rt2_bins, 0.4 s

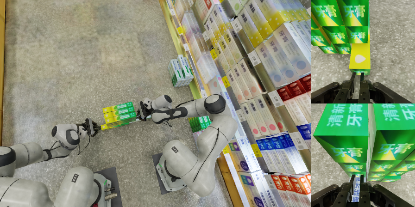R 399 -113 77, -2 63 -78, 100 2 0, 13. L 390 199 26, 2 -62 -78, -100 -2 -1, 12. Camera 101 -24 1317, 28 -21 -94, -26 -96 13

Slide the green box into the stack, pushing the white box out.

0 128 128 128 128 128 128 218 129 116 128 128 127 128 221
